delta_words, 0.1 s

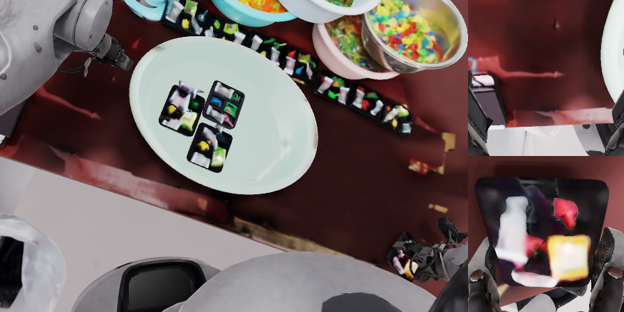R 796 841 9, 12 99 12, 69 0 -72, 94. L -47 677 392, 11 94 33, 95 0 -32, 120. Camera 858, 31 91 28, 95 -33 0

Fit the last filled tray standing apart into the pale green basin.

R left 3 up 30 away 8 tipaway 1 close 15 L right 0 tipaway 0 open 1
